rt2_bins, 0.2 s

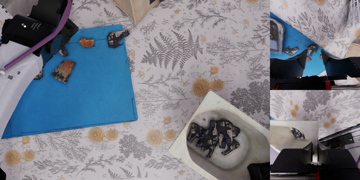R 135 -271 132, 42 1 -91, -55 -79 -26, 12. L 427 182 32, 27 25 -93, 71 -70 2, 53. Camera 307 1 849, -1 -1 -100, 0 -100 1

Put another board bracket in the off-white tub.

0 128 128 128 128 128 128 255 127 128 123 130 130 128 213
